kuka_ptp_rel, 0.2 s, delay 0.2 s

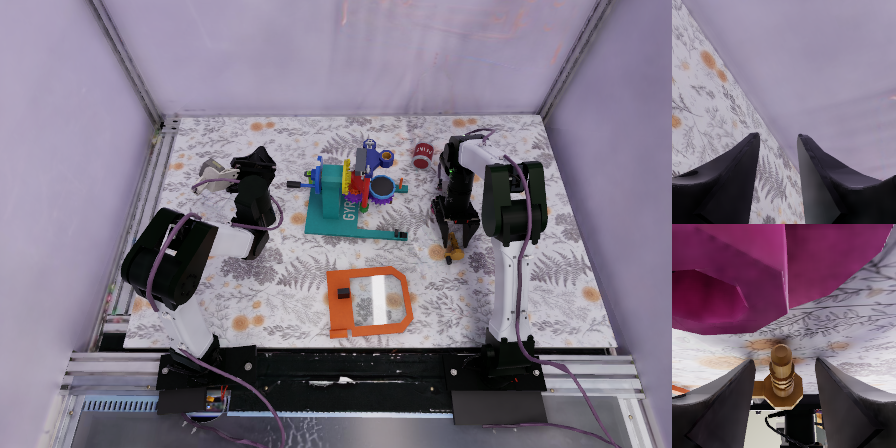R joints 5 135 100 -78 -1 4, 324 -267 10, -34 -2 -94, 3 -100 1, 47. L joints -28 102 39 60 -43 -60, 459 219 186, 94 34 0, 17 -47 86, 27. Camera -194 15 965, 51 2 -86, 1 -100 -1

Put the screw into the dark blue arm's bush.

R: PTP_REL {A1 0.08, A2 0.19, A3 0.38, A4 -0.25, A5 0.20, A6 0.19}
R: GRIP(46.7)
L: GRIP(26.9)
